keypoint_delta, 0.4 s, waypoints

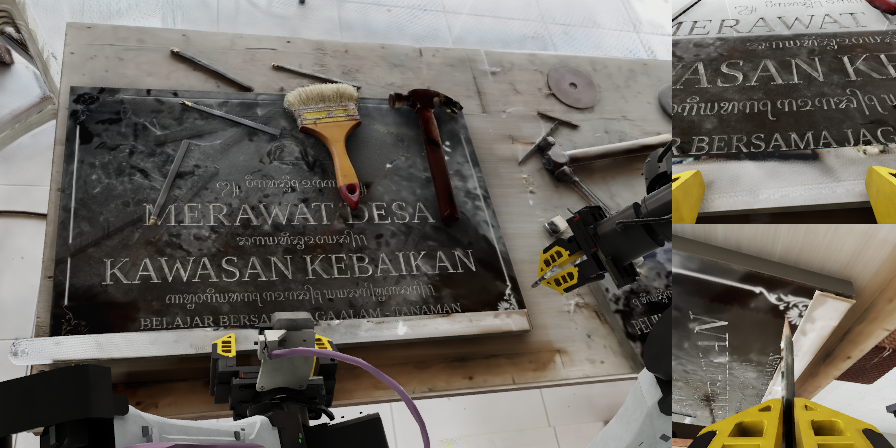R 410 613 331, -44 89 -11, 40 9 -91, 6. L 74 688 242, -9 43 90, 99 0 10, 84. Camera 719, 19 84 51, 98 -22 0

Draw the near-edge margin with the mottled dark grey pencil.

R500491493497497500492497510 L493518496503524489494514491
